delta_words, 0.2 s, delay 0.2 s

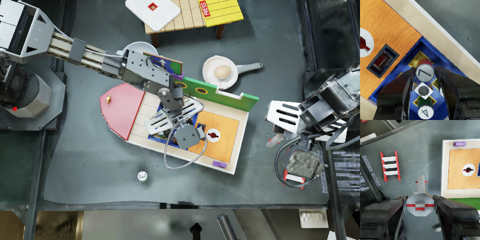R 251 607 159, 0 100 -1, -94 1 33, 38. L 2 763 195, 15 94 -30, -88 -1 -47, 26. Camera 825, 1 95 30, 100 -1 0

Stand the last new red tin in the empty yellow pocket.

R right 0 close 11 L right 6 down 9 near 1 tipleft 1 close 11
